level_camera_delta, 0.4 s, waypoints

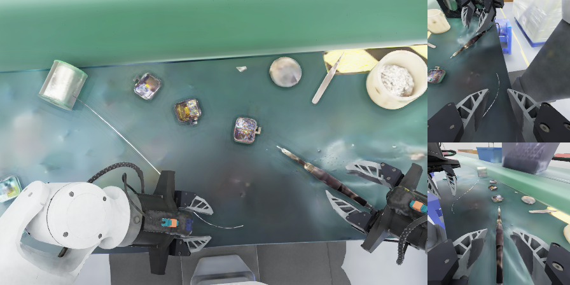R 210 766 65, -68 56 48, 57 0 82, 49. L -14 771 0, 67 74 -6, -9 0 -100, 34. Camera 812, 0 99 17, 100 0 0

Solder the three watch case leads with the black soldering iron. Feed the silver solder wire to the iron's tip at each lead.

R495505504500499500495 L503504501500500500499
